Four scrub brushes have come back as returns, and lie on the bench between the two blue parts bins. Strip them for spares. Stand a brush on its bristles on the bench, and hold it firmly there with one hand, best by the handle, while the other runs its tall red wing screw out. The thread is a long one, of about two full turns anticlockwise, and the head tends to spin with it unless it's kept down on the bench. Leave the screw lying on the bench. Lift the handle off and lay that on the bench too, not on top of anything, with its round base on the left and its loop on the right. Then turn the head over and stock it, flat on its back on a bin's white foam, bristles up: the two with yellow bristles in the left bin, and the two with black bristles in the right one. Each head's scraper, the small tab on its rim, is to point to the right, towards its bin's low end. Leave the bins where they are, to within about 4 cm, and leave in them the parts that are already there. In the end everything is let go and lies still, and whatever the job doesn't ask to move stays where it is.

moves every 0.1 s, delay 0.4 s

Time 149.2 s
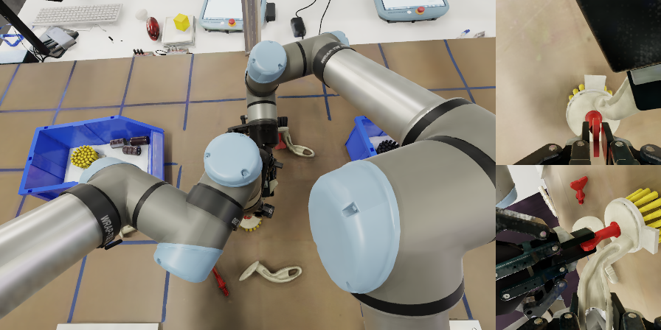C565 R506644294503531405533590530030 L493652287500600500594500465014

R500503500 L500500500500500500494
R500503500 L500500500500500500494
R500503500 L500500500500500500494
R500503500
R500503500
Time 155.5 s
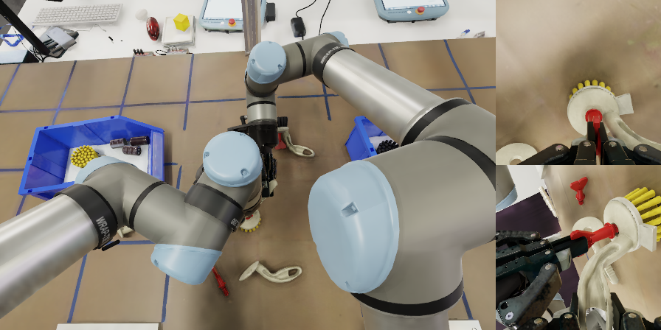C565 R506644294503530405533590530030 L493650286500600499555501583005

R500502500
R500502500
R500502500
R500502500
R500502500
R500503500
R500503500
R500504500
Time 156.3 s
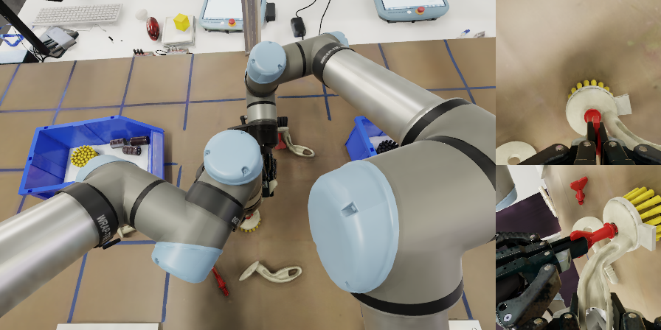C565 R506644294503530405533590530030 L493650286500600499554501584005

R500504500
R500504500 L499500499500496500495
R500504500 L499500499500493500495
R500504500 L500500499500474500495
R500503500 L500500499500457500495
R500503500 L500499499500436500495
R500503500 L500499499500421500495
R500503500 L500499499500411500495
R500503500 L499499499500406500495
R500503500 L499500499500402500495
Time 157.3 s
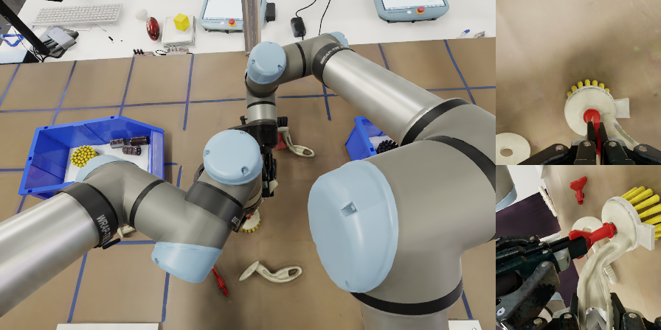C565 R506644294504530405533590530030 L493650287500600500538500592005

R500503500 L499500498500399500495
R500503500 L499500498500395500495
R500503500 L499500498499392500495
R500503500 L499500498499388500495
R500503500 L499500498499385500495
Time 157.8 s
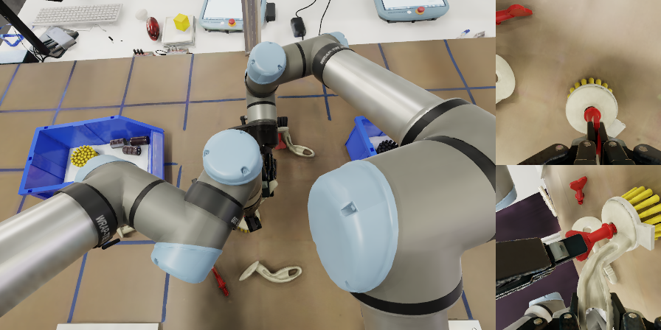C565 R506644294504530405533590530030 L493649287500600500456500590005

R500503500 L500500498499382500495
R500503500 L500500498499378500495
R500503500 L500500498499375500495
R500503500 L500500498499371500495
R500503500 L500500498499368500495
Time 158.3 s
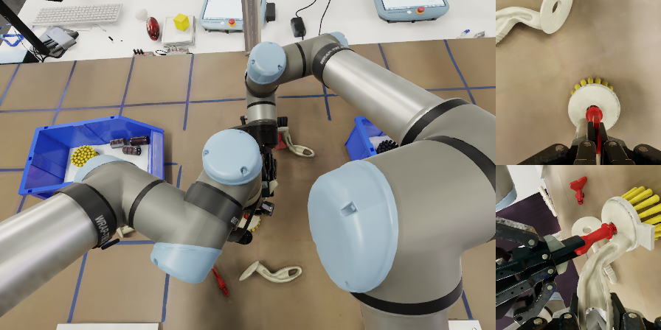C565 R506644294504530405533590530030 L493649287500600500402500522005

R500503500 L500500498499364500495
R500503500 L500500498500361500495
R500503500 L500500498500358500494
R500503500 L500500498500363500494
R500503500 L500500498500368500494
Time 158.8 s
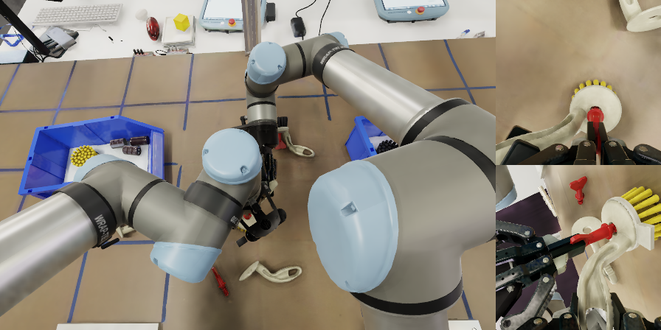C565 R506644294504530405533590530030 L493649287500600500422500438005

R500503500 L500499498500387500494
R500503500 L500499498500406500494
R500503500 L500494498500426500494
R500502500 L500489498500447500495
R500501500 L500484497499466500495
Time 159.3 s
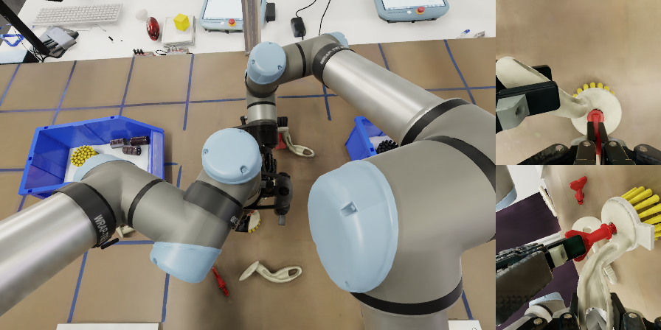C565 R506644294504530405533590530030 L493649287500600500499500400005

R500500500 L500481497499482500495
L500484496499491500495
L500487497499496500495
L500492497
L500496497
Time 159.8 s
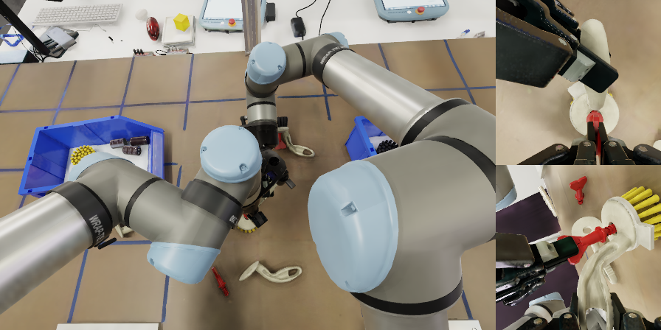C565 R506644294504530405533590530030 L493646287500600501562501422005

L499499497
L499501497
L499501497
L500502498
L500501498
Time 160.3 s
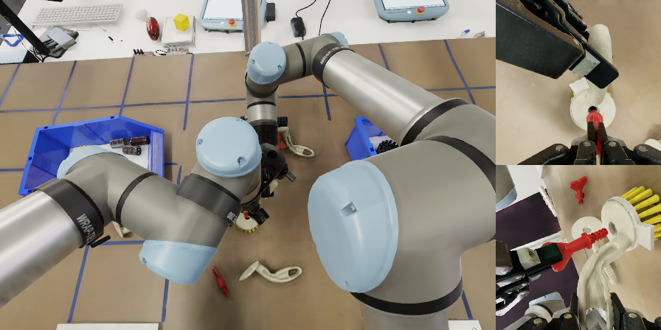C565 R506644294504530405533590530030 L493642287500600501567500426005

hold
hold
hold
hold
hold
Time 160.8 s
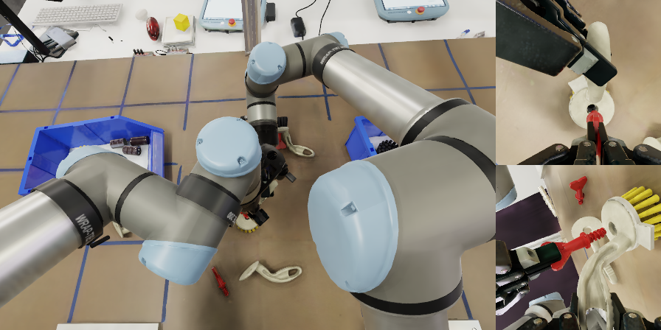C565 R506644294504530405533590530030 L493642287500600500567500426005

hold
R500492500 L500493501
R500485500 L500485501
R503474497501501502490 L499461500
R506465493502502503490 L500437501
R521462477506505511490 L491439493496498503495
R535461462509508519490 L483448486491496505495
R551462446515510528490 L466478471482493511495
R562463434519512534490 L451505459475489516495
R570468430523512537490 L439526448469487521495
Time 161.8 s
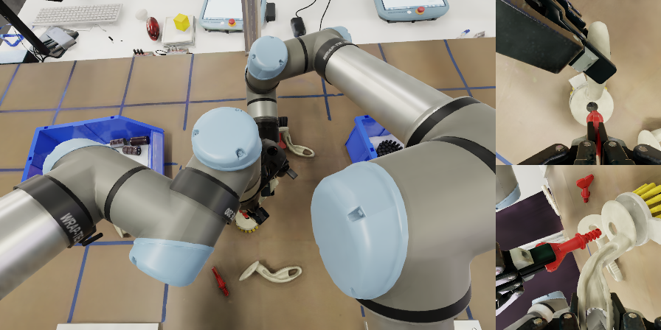C565 R507639293503531405532590530030 L493635286500600500567500426005

R573473430526512538490 L431539441465485525495
R575483436529511538490 L427546437463485528495
R575492443532511538490 L425549434462485530495
R575505454534510536490 L426549435464486530495
R575515464536509535490 L428548437465488530495
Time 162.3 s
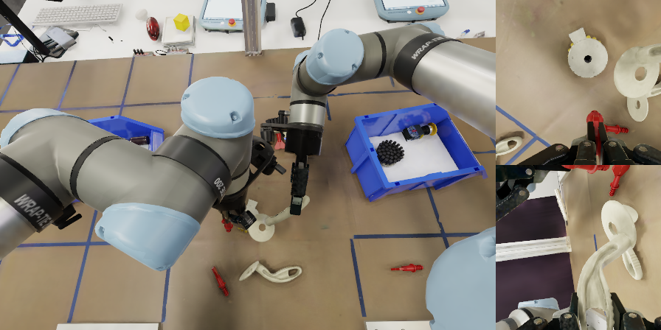C565 R522628278483543411510590542030 L482630277489597480573494432005

R575529477538508532490 L442543449472491525495
R575539487539508531490 L455540461479493520495
R575551499541507528490 L471536475486496513495
R576560507542507526490 L482534485492497508495
R575569516543506523490 L490529493496499504495
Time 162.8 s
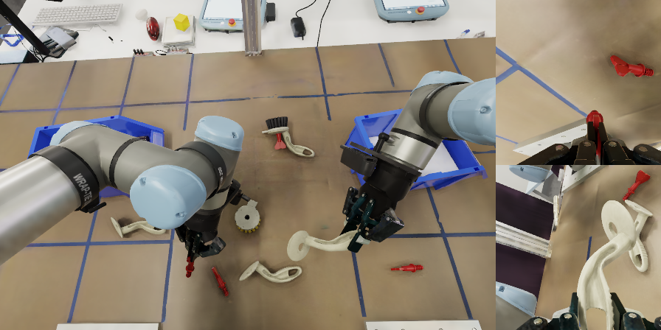C565 R545626262453557432484570569030 L460645258468576443584495446005

R575575522544506521490 L495525497
R565572522539506517490 L497517499
R555567521533505513490 L498512500
R537556514523504509490 L499507500
R523547509515502505490 L499504500
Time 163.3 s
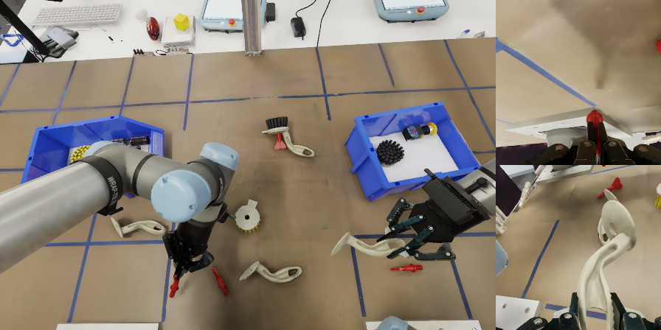C565 R568642263431562462475529593030 L451656250461562432587500450005

R512538505508501503490 L499502500
R505531502504501501490
R502522501
R501515500
R500509500
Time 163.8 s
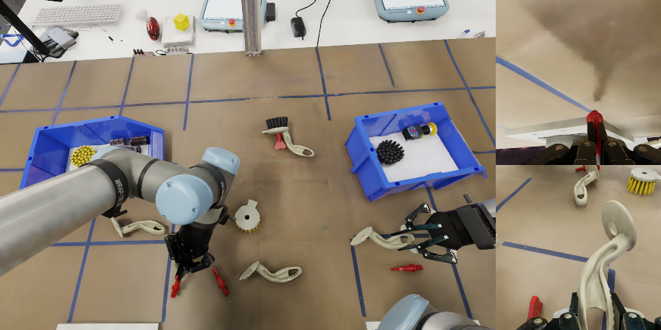C565 R583661268422561485478495597030 L451659250461561431587500450005

R500505500
R499503500
R499501500
hold
hold
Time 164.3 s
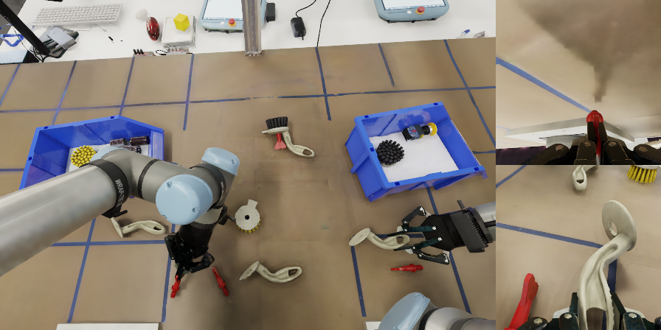C565 R585667269422561487478493597030 L451659250461561431587500450005

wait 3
R501500500500500500518 L500500500500500500523
R501500500500500500518 L500500500500500500523
R501500500500500500518 L500500500500500500523
R500500500500500500518 L500500500500500500523
R500500500500500500517 L500500500500500500513
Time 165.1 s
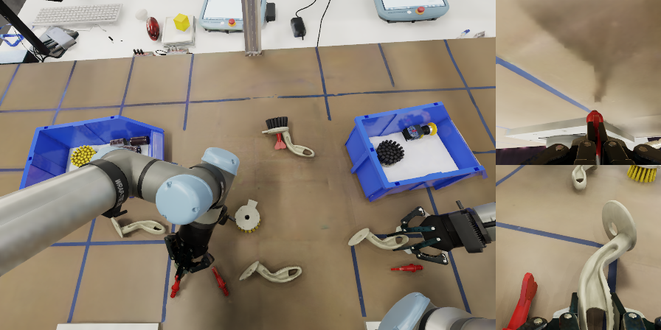C565 R584668269422561487479493597030 L451659250461561431587500450005

hold
hold
hold
hold
hold
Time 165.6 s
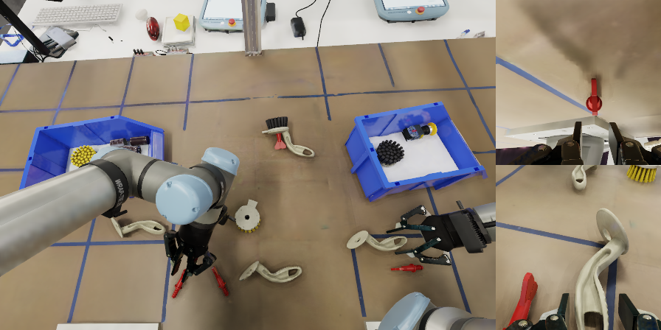C565 R584668268422561487479493597048 L451659250461561431587500450028

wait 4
R502498500 L501498502
R503497500 L502496503
R512484502500500500540 L506484511500500500540
R521472503500500500540 L511472519500500500540
R523460506502499497540 L515458529498497498540
R521453507503499495540 L519448537496495495540
R494452509507496485531 L520441548489485486540
R468454510510494475515 L520436558483476478533
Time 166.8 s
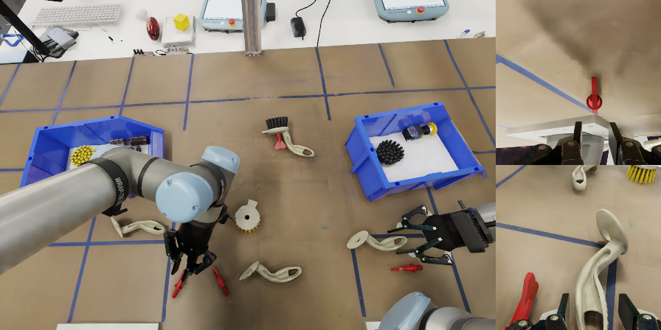C565 R585667269422561487479493597048 L451658251461561431587500450028

R440455512513491465500 L520431567477467470522
R421457513516490458500 L520427575474460464522
R409457514517488454500 L520424580473455459513
R403456513517487452500 L519422584473451457500
R399458514516485454500 L519421587474449456500
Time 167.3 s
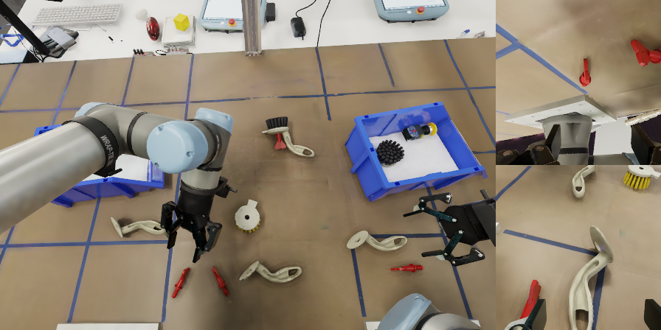C565 R587654271429570488475491596089 L457643263474558423591488460072

R397459514516483455500 L518421588476448457500
R394472515514478465500 L515431579480454463500
R391487516512473474500 L512442568484460469500
R389503515509468485500 L508460549489472479500
R388516515506464492500 L504475532494482487500
